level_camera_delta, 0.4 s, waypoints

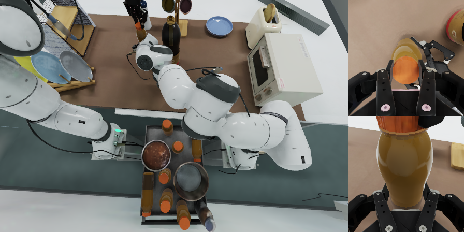R -189 616 698, -19 46 87, 98 -1 22, 61. L -188 497 699, 1 100 2, 79 1 -62, 42. Camera 702, 0 95 32, 100 0 0

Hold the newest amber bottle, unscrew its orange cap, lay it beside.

R500503501500501500460 L500499499499408501460
